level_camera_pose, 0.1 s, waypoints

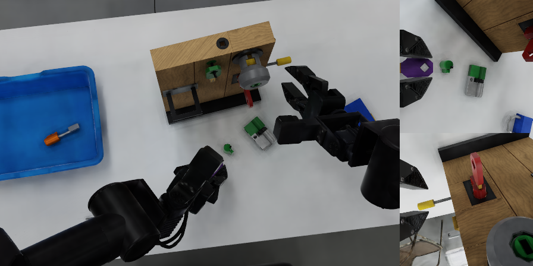R 196 1022 349, -33 61 72, 12 -73 68, 33. L 33 1118 171, 38 79 48, 78 0 -62, 29. Camera 1178, 0 98 22, 100 0 0
R549756337467561572512427568033 L508779293538579548578500438029

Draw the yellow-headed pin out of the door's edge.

R544752331469559574539437567034 L515779284551578536557501418000
